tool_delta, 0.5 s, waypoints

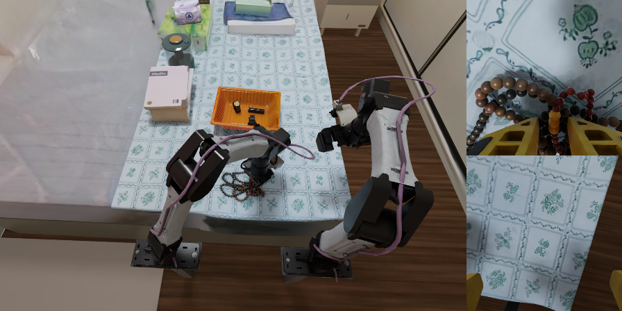R 319 646 437, -7 96 28, 98 1 20, 94. L 79 816 396, -2 100 -1, 63 1 -77, 21. Camera 843, 0 85 52, 100 0 0

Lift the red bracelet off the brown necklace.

R500500500500501500501 L500499500500500500479
